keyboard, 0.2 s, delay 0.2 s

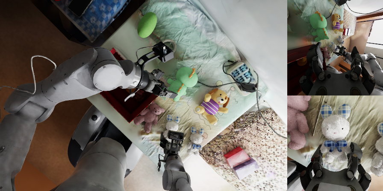R 144 788 -359, 3 91 42, 98 6 -20, 81. L 85 548 -69, 74 61 -27, 44 -75 -49, 88. Camera 810, 1 98 -18, 100 -1 0

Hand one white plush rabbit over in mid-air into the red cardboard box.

R> d4 r45 w29 i3 j6 x41
